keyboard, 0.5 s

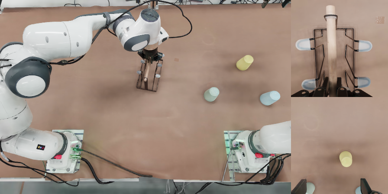R 560 648 625, 0 100 -7, 100 0 3, 84. L 4 881 487, 0 100 0, 98 0 -22, 13. Camera 1050, -3 95 30, 100 3 0

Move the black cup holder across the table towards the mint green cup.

R> x1 L> z33
